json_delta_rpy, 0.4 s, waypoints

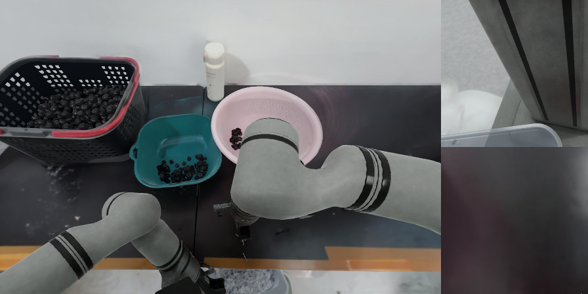R 213 1 8, 0 0 -100, -99 -15 0, 0. L 48 53 -62, -45 -42 -79, -33 90 -29, 3. Camera 127 46 499, 53 0 -85, 0 -100 0

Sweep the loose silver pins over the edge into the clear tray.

{"right": {"position": {"x": -51.5, "y": -7.8, "z": -0.6}, "rotation": {"roll": 0.0, "pitch": 0.1, "yaw": 1.5}}, "left": {"position": {"x": 0.1, "y": 0.2, "z": -0.1}, "rotation": {"roll": -0.1, "pitch": 0.0, "yaw": -0.1}, "grip": 0.00}}
